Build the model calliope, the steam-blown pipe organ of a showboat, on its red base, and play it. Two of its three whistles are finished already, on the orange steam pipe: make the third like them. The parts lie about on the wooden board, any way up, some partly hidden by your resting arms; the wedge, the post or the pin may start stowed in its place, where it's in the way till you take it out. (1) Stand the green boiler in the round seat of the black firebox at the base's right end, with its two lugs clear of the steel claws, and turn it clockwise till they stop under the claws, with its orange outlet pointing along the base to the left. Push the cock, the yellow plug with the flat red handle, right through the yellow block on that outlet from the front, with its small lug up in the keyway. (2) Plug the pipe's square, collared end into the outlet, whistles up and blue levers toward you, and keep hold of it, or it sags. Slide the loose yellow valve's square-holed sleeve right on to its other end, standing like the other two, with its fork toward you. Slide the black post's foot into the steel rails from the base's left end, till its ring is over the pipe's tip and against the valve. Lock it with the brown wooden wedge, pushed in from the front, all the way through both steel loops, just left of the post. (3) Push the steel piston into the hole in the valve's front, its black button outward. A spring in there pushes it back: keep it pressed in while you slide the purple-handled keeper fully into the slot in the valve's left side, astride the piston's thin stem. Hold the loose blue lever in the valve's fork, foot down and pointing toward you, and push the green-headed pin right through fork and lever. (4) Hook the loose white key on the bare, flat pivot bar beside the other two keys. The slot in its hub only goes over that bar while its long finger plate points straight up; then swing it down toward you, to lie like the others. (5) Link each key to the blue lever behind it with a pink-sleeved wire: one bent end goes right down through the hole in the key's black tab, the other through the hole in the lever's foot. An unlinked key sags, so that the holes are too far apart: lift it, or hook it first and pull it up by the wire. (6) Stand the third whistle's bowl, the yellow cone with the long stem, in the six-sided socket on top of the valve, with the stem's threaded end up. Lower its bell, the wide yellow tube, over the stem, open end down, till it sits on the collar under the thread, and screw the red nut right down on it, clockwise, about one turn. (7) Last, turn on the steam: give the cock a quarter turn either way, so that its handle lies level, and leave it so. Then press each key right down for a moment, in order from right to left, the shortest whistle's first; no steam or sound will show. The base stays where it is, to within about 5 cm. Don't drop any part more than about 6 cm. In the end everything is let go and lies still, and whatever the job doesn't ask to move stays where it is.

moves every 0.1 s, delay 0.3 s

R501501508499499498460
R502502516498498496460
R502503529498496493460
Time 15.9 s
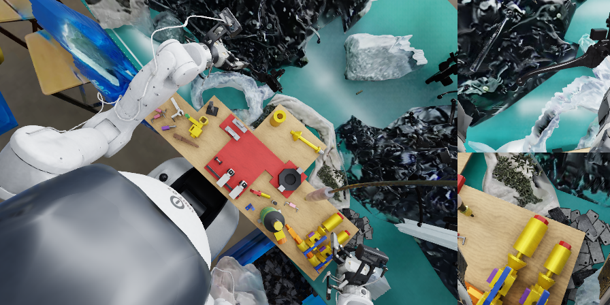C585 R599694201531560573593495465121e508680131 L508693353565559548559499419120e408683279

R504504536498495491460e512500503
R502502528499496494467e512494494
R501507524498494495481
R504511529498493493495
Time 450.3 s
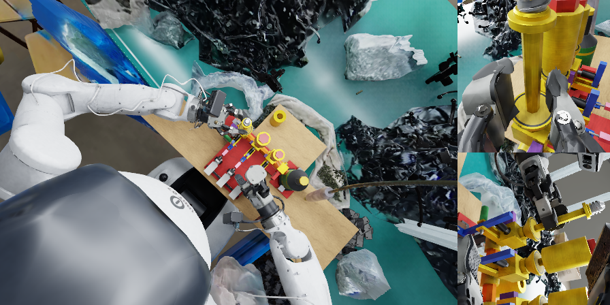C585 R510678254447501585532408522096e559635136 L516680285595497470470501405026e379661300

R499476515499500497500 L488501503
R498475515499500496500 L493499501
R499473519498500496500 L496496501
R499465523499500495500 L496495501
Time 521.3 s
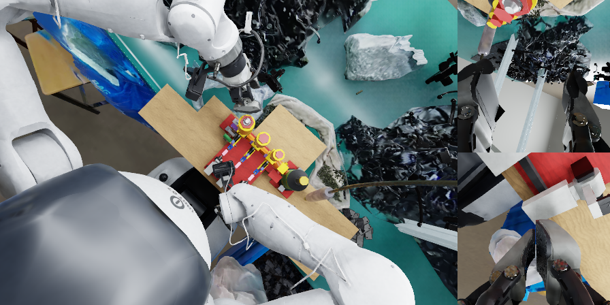C585 R505718230495600499596505527000e558599204 L516645295543584468517527595058e410578315

R501506503500499497500
R502506502501499496500
R500505502
R500502501
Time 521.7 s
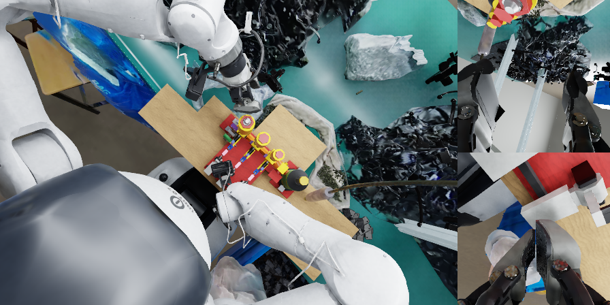C585 R505720231498600499596502528000e557601207 L516645295543584468517527595058e410578315

hold
hold
hold
hold
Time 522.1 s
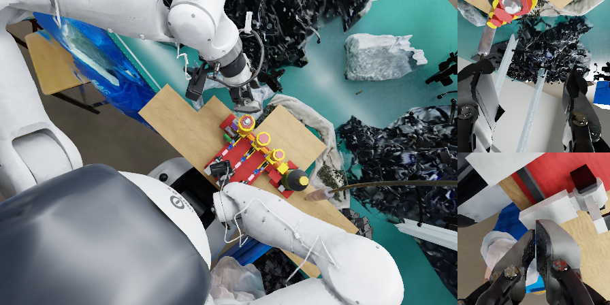C585 R505721231501600500596499529000e556602209 L516645295543584468517527595058e410578315

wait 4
R501504499
R502508499
R501510498
R500509498
R499505498
R499504498
R499505499
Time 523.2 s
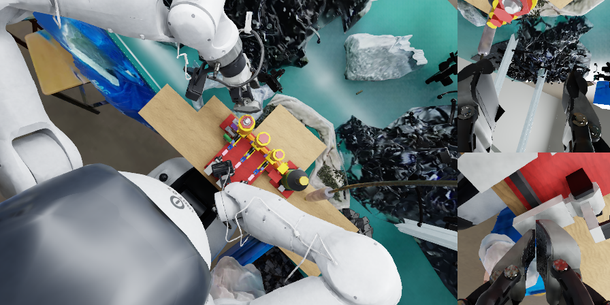C585 R507724231501600500596499529000e556604209 L516645295543584468517527595058e410578315

R499506499
R499506499
R499505499e496500506
R499505498e495499507
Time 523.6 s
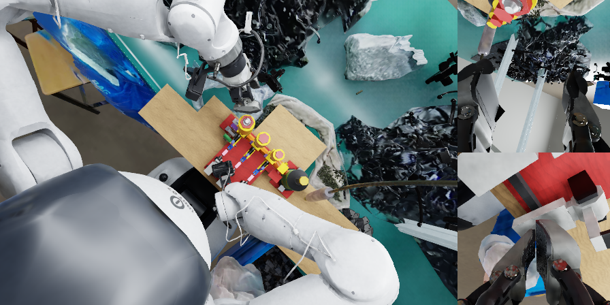C585 R507726231501600500596499529000e556605210 L516645295543584468517527595058e410578315

R500503498
R500502499
R500502499
R500502499
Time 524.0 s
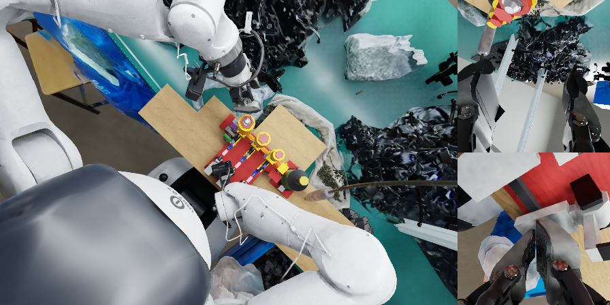C585 R506727231501600500596499529000e555605211 L516645295543584468517527595058e410578315

R500502499
R500502499
R500502499
R500502499
R500502499
R500502499
R500502499
R500502499
R500502499
R500502499
R500502499
R500502499
R500502499
R500496499
R500491499
R499486499
R497485500
R489488507
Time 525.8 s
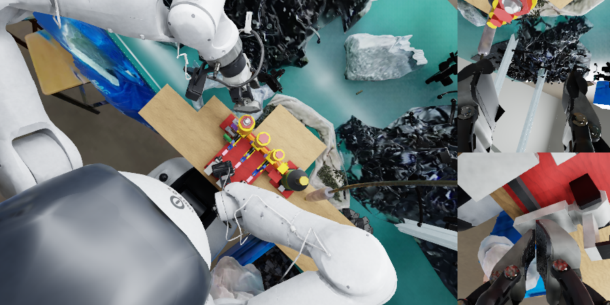C585 R507727231501600500596499529000e554604211 L516645295543584468517527595058e410578315

R482492515
R477496521
R477499519
R482500513
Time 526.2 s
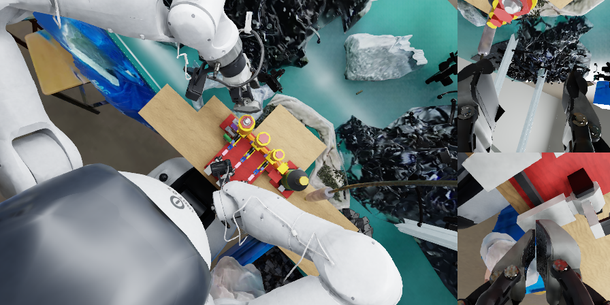C585 R505722233501600500596499528000e554601211 L516645295543584468517527595058e410578315

R486503510
R488506509
R490505506
R494506502e491499509
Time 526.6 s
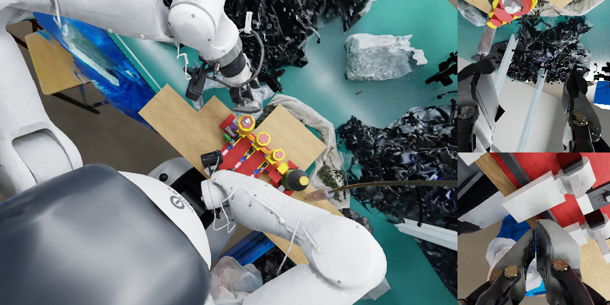C585 R498721240501600500596499529000e549604217 L516645295543584468517527595058e410578315

R497508499e491498508
R500506499
R500505499
R498505499
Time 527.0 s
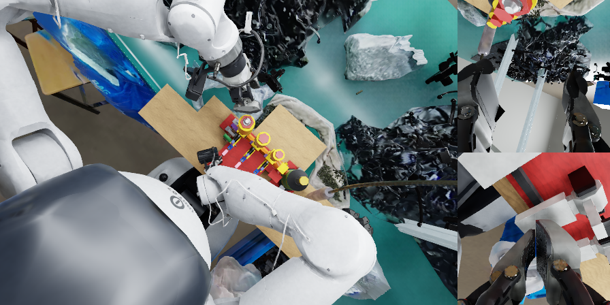C585 R495724242501600500596499529000e547605221 L516645295543584468517527595058e410578315

R498506498
R498506498e493499506
R499506498e492497506
R500506499
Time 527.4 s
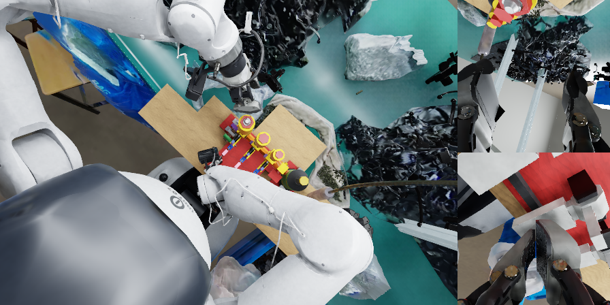C585 R495726242501600500596499529000e545606222 L516645295543584468517527595058e410578315

R501504499
R500502499
R500502499
R500502499
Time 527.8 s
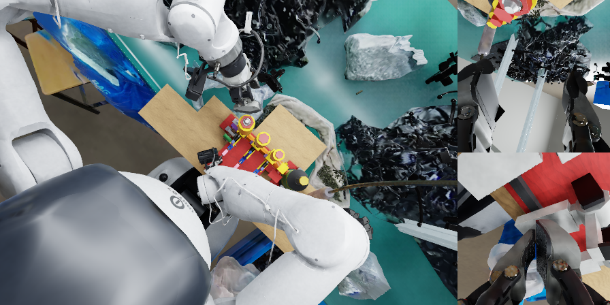C585 R495728242501600500596499529000e544605224 L516645295543584468517527595058e410578315

R500502499
R500502499
R500502499
R500502499
R500502499
R500502499
R500502499
R500502499
R500502499
R500502499
R500502499
R500502499
R500502499
R500496499
R500490499
R499486499
R498485500
R491488507
R483491514
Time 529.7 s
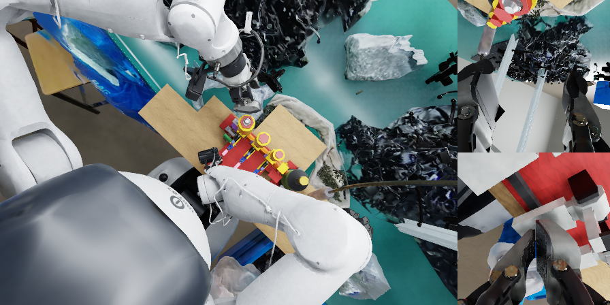C585 R495725242501600500596499529000e544604223 L516645295543584468517527595058e410578315

R477496521
R476499520
R482500514
R486503510
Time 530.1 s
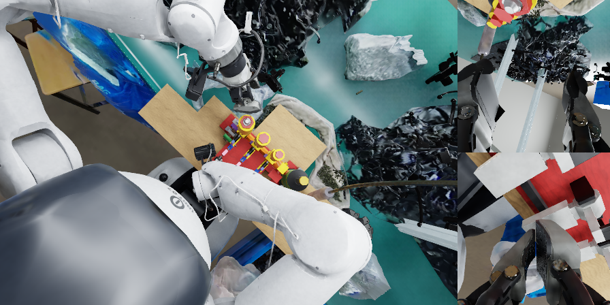C585 R491721246501600500596499529000e542602224 L516645295543584468517527595058e410578315

R488505508
R489504505
R494506502
R497508500
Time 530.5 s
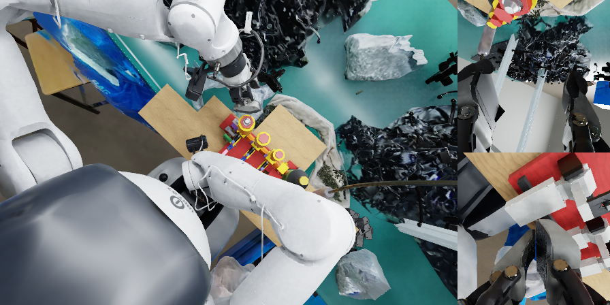C585 R485722252501600500596499529000e537604228 L516645295543584468517527595058e410578315

R498507499e495501504
R498506498e495500503
R499505498
R499506499
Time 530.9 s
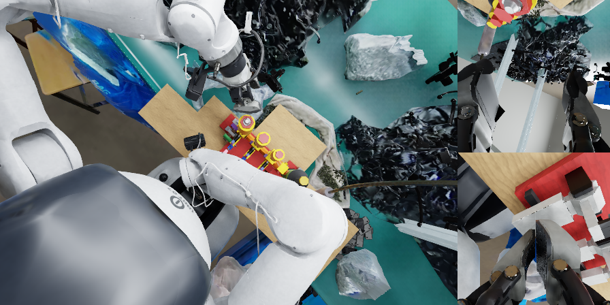C585 R484724253501600500596499529000e535606230 L516645295543584468517527595058e410578315

R498506498
R499506498
R499506498
R499504499
